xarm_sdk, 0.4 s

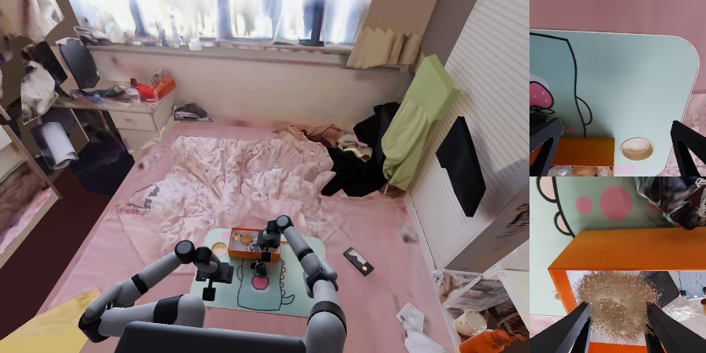R 533 -27 77, 13 -11 -99, 8 99 -10, 39. L 315 177 163, 3 1 -100, 0 100 1, 89. Camera -122 -30 1197, 71 4 -71, 7 -100 2
right.set_servo_cartesian([533.2, -26.8, 77.2, -174.1, 7.9, 176.4])
right.set_gripper_position(368)
left.set_servo_cartesian([314.9, 176.9, 162.7, 179.6, 1.4, -179.8])
left.set_gripper_position(840)

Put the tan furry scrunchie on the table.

right.set_servo_cartesian([484.2, -53.9, 104.1, -174.7, 8.6, 176.8])
right.set_gripper_position(315)
left.set_servo_cartesian([313.9, 174.8, 162.8, 179.6, 1.5, -179.8])
